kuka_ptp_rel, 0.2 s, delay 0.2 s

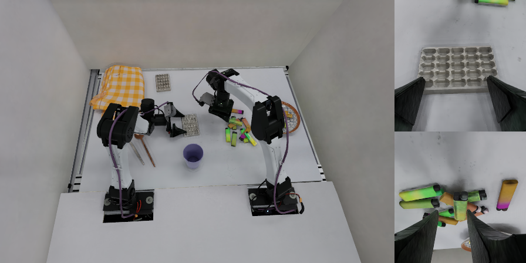R joints 27 130 115 -78 0 -42, 370 -139 65, -6 -1 -100, 93 -35 -6, 38. L joints -12 122 49 43 70 28, 364 74 27, 11 -98 -18, -99 -11 0, 90. Camera -153 38 917, 47 -3 -88, -4 -100 2

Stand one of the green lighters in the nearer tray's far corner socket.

R: PTP_REL {A1 -0.04, A2 -0.18, A3 -0.28, A4 0.21, A5 -0.02, A6 -0.02}
R: GRIP(36.1)
L: PTP_REL {A1 0.03, A2 -0.01, A3 0.00, A4 -0.05, A5 0.03, A6 0.04}
L: GRIP(89.6)
